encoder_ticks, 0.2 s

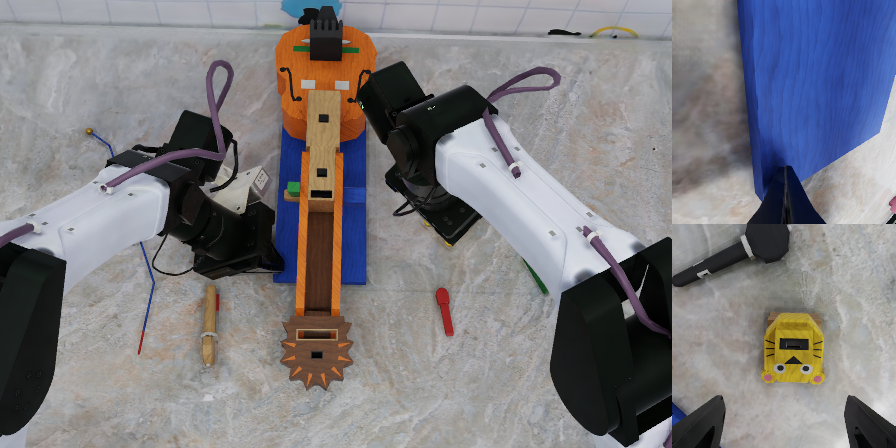R joints 29 128 111 -66 19 75, 433 -135 77, 26 -25 -93, -73 -68 -3, 63. L joints -21 121 81 -36 35 -24, 374 65 23, -1 -60 -80, 0 -80 60, 0. Camera 1 8 841, 47 -2 -88, 1 -100 2
2375,3504,3307,1301,2264,2898,63,1811,3427,2971,1636,2446,1778,0

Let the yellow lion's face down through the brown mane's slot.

2375,3509,3318,1278,2278,2906,63,1812,3446,2955,1618,2411,1778,0
